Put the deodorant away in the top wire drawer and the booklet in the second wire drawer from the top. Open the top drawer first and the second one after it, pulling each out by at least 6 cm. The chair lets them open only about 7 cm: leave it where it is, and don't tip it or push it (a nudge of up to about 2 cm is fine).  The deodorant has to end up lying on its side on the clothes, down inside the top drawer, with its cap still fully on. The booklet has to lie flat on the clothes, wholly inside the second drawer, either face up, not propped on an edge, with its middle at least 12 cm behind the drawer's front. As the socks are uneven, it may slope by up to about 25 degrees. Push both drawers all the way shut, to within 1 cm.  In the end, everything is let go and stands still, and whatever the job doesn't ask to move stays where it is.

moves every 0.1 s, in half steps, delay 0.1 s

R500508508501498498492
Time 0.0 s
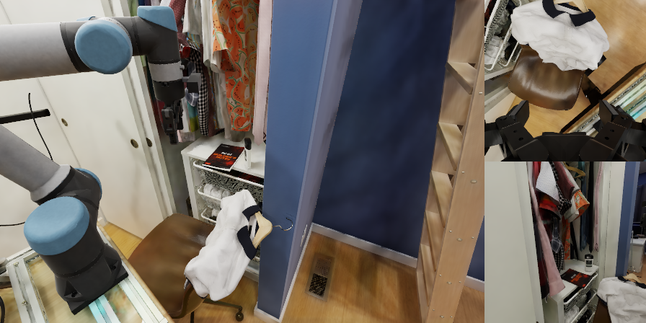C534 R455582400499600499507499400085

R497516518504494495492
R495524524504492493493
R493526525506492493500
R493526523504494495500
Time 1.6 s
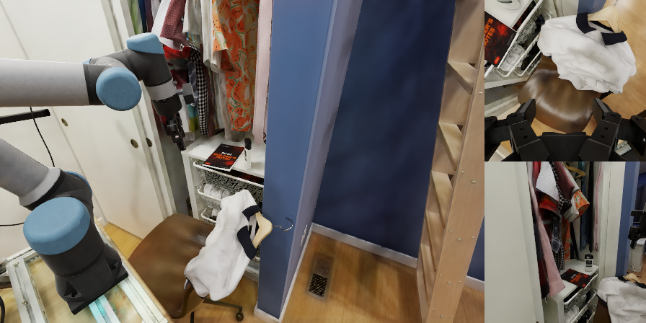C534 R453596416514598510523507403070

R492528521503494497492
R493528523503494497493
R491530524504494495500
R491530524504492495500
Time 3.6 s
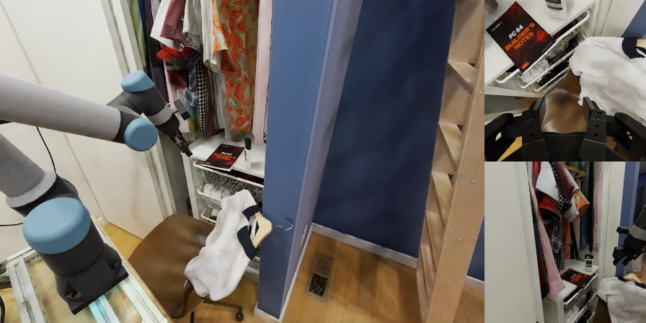C534 R450615437530591529545513412046

R491530522504492495500
R492530521504492495500
R491528518502492494500
R490528520502494494493
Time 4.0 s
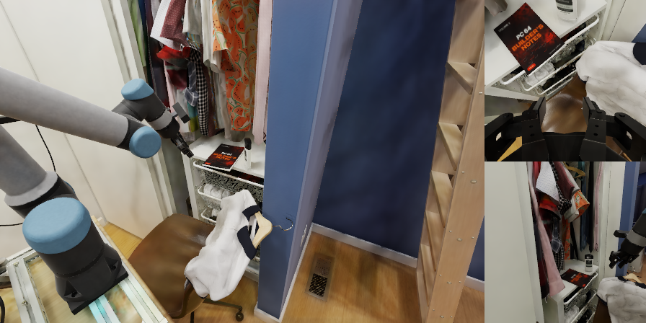C534 R449619442532589533549514414046

R490528520504494495493
R490530520504494495493
R490528520504492495500
R490530520502492494500
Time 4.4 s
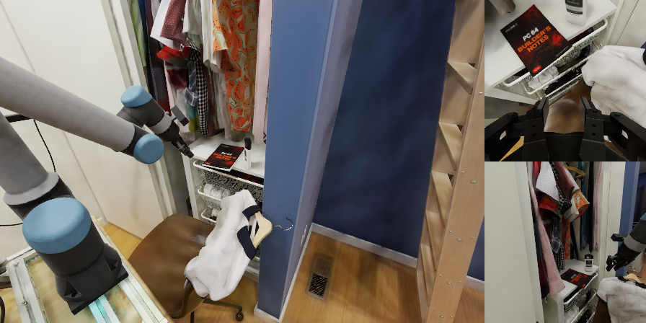C534 R448623446535586537553514416039

R492530521504492495500
R492530521504492495500
R491526518504494495500
R491526518502494494492
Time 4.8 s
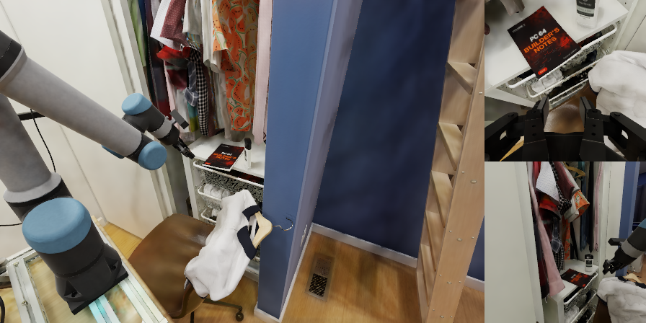C534 R448627451536584541557514419039

R491528518502494494492
R492530521502492494493
R490528520504492495500
R490528520504492495500
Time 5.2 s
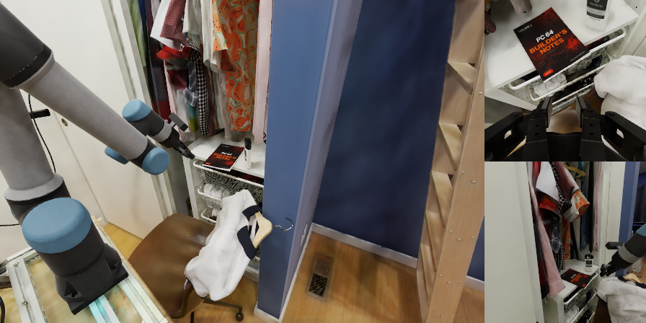C534 R447631455538581544561514422031

R490528520504492495500
R489528522502492494500
R492526521502494494500
R492524521504494495492
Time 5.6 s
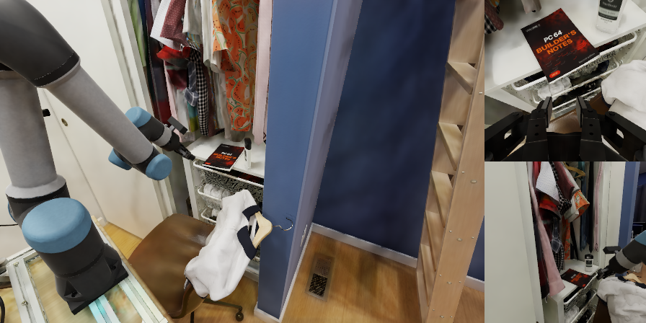C534 R446635459539578548565513425031

R494526521504494495492
R493526523504492493493
R493526523502492492500
R492524521504492493500
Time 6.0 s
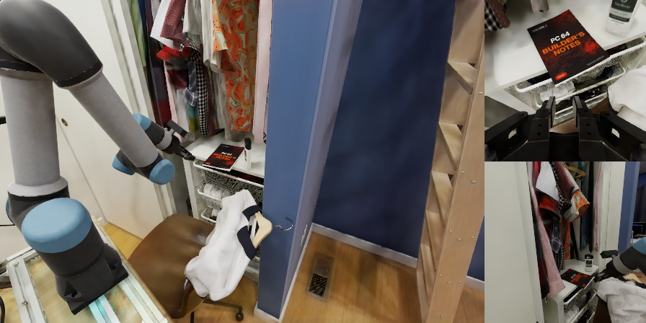C534 R445639463541575552569512428023

R493524523504492495500
R493526523504492495500
R493524523502494494500
R492524521504494495492
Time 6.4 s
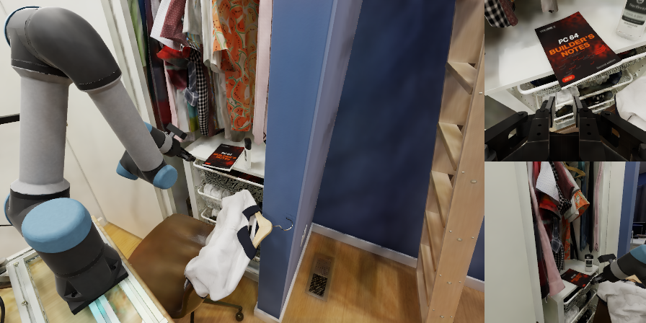C534 R444643468541572556572511432023

R494524521504494493492
R493526523504492493492
R493524523504492493500
R493524523504492495500
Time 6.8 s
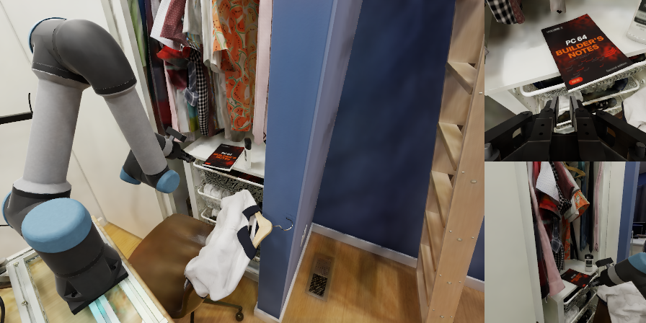C534 R444647472542569559575510435016

R493524523504492495500
R491526524502492494500
R492524521502492494500
R492524521504494493492
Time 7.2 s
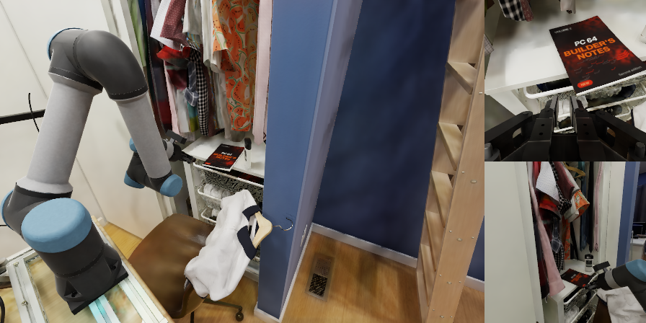C534 R443651476542566563578509439015

R494524521504494493492
R493526525504492493493
R493526523504492495500
R491526522504492495500
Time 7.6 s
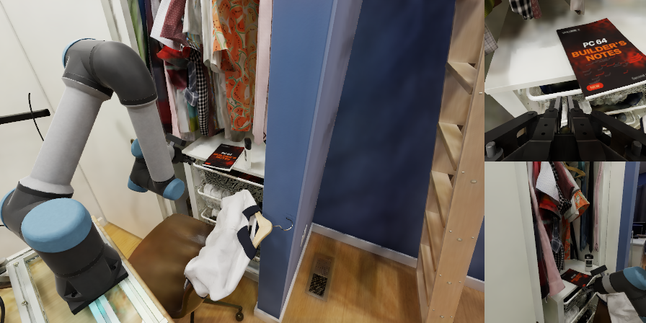C534 R442655481542562566581507442007

R491524522504494495500
R493524523502492492500
R494524521504492493500
R493522519502494494493
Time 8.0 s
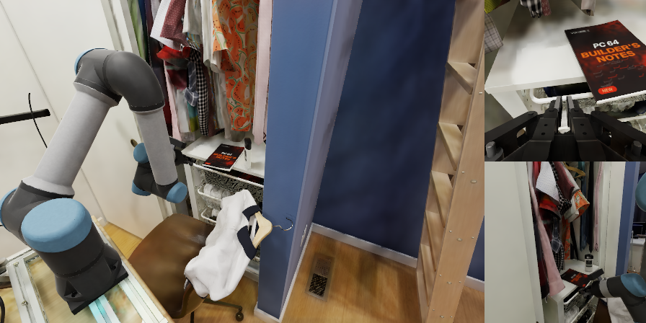C534 R442658485542558570584505446007

R493520517503494497493
R493518517501494496493
R494518513501494496500
R495516511501496496500
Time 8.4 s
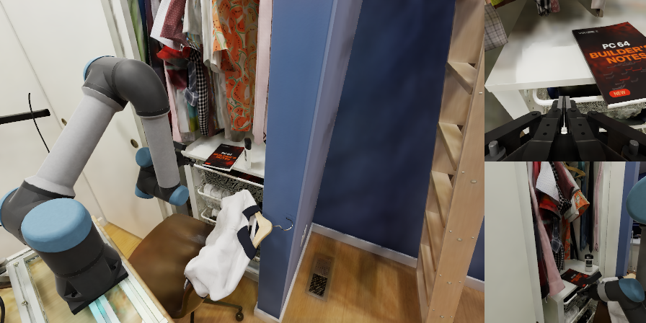C534 R441661488541555573586504449001

R495516509
R495514509501496496499
R495512509
R496512507501496496499
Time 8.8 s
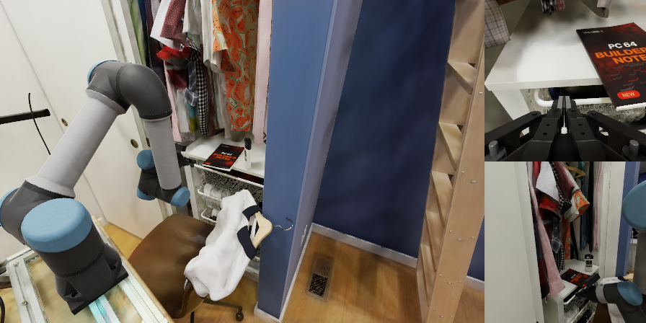C534 R440663490541554574587502451001

R496512507
R496512507
R496510505500498500499
R494510505
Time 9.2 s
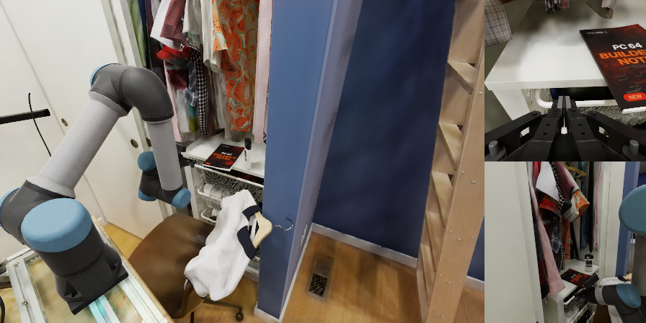C534 R440664492540552575588501452001

R495510503501498498499
R497508503
R498508501
R497508503500498500499
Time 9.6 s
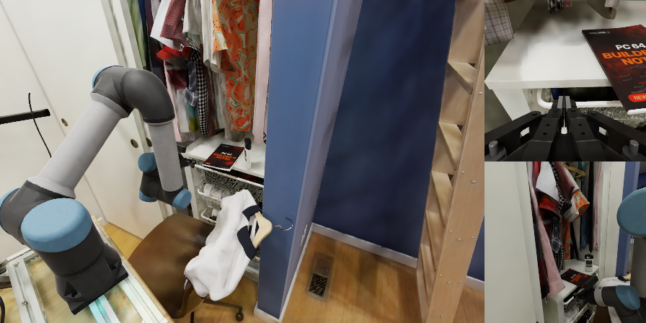C534 R440665493540551576588501453001

R497510503
R497510503
R498508501500498500499
R498508501
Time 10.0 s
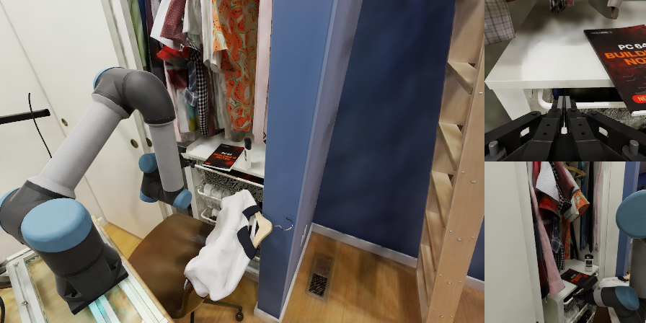C534 R440666494540551576588501453001

R498508501
R498508501499500498499
R498508501
R498508501
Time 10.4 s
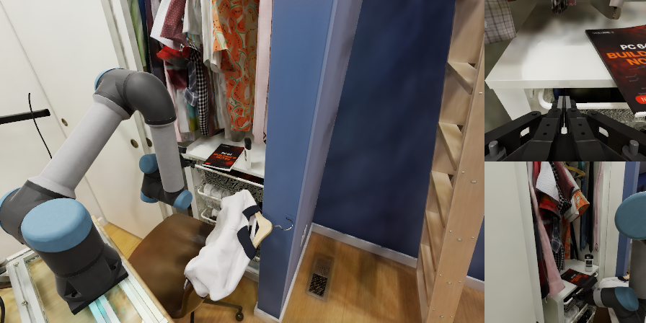C534 R440667494540550577589500454001

R498506499
R498506499
R497506497
R497506497
R497504497
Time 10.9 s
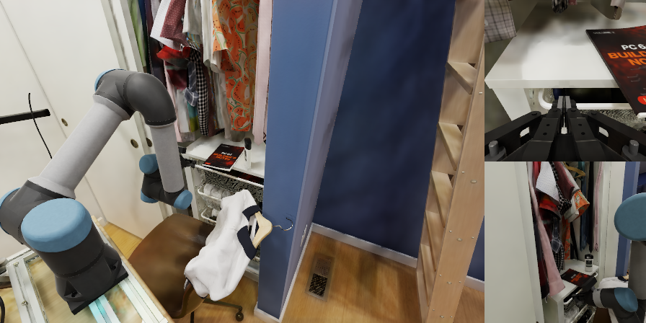C534 R440667495540550577589500454001

hold
hold
R504508509
R510514517
R514518525
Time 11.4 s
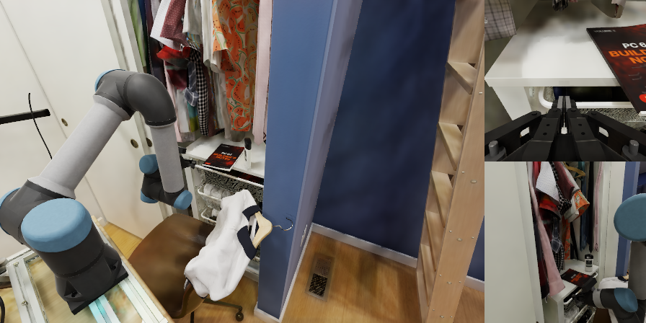C534 R440668495540550577589500454001

R511512520
R511512520
R512514522
R513518527
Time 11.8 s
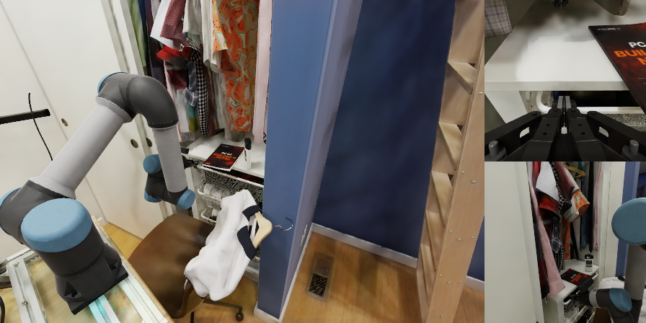C534 R442671499540550577589500454001

R510514522
R511512520
R512514522
R515516527
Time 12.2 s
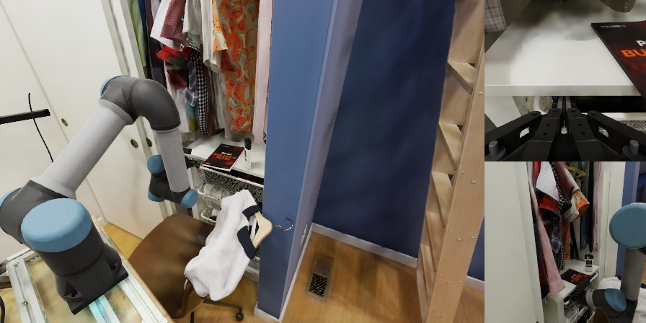C534 R443673503540551577589500454001

R511512520
R511514518
R511516520
R513516520
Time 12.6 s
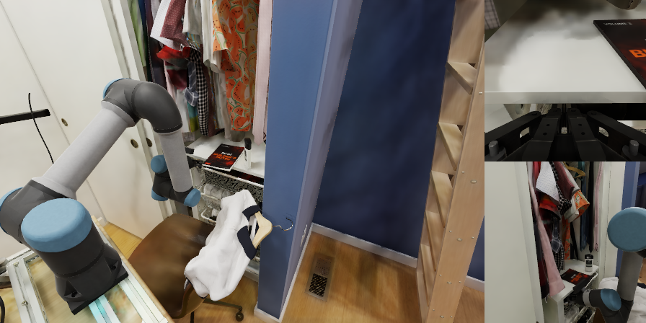C534 R445676507540551577589500454001

R506510508
R501506496
R496502486
R491500481
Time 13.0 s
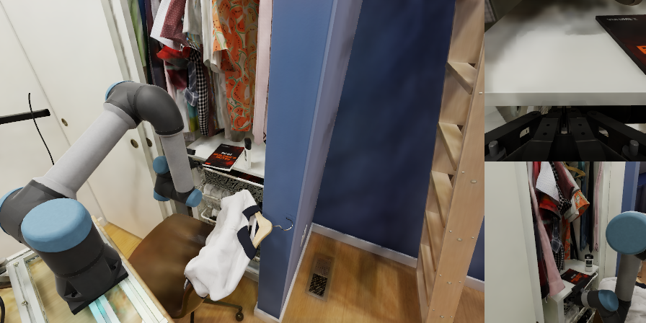C534 R446678508540550577589500454001

R489500474
R487500471
R486500469
R487500471
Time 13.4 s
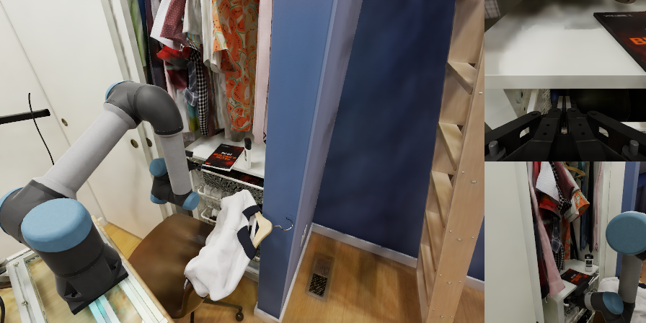C534 R444678503540550577589500454001

R493500481
R494500484
R492500483
R490500478
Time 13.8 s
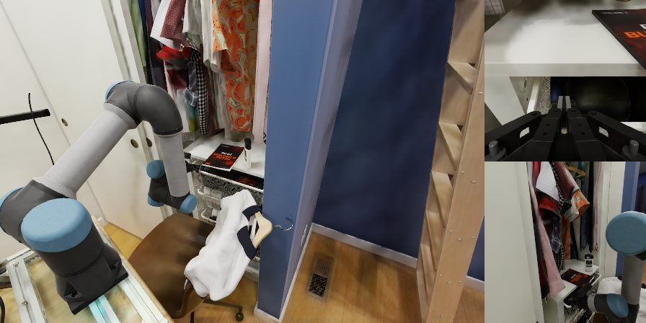C534 R442678500540550577589500454001

R492500479
R493500481
R494500484
R495502488
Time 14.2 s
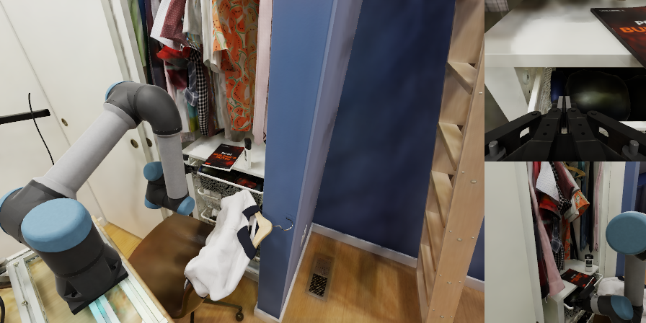C534 R440678497540550577589500454001

R495502488
R497502489
R496502486
R495502488
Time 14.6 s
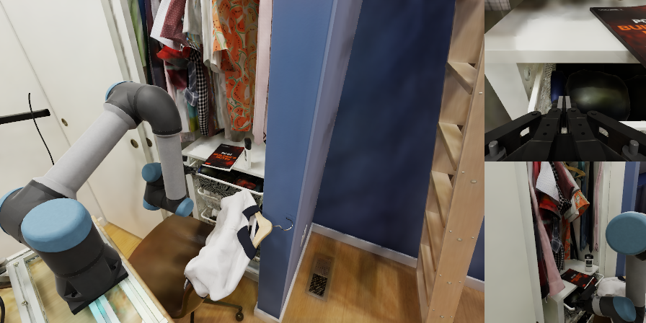C534 R439678495540550577589500454001

R495502488
R497504489
R497504489
R496504491
